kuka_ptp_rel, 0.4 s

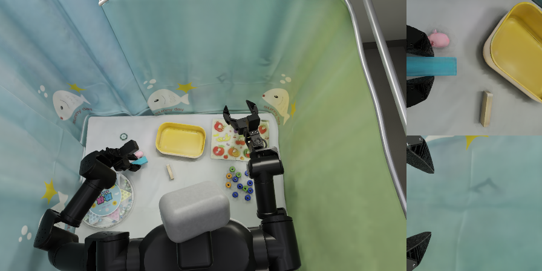R joints -2 -8 0 -120 -8 40 8, 597 -210 248, 95 18 -24, 18 -98 -1, 92. L joints -14 57 -28 -112 0 51 -60, 404 281 64, 13 -34 -93, -93 -37 0, 31. Camera 55 -34 1325, 34 -1 -94, -9 -100 -2

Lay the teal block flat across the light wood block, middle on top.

L: PTP_REL {A1 -2.34, A2 -5.87, A3 -8.96, A4 -11.28, A5 -5.74, A6 12.20, A7 1.41}
L: GRIP(20.4)
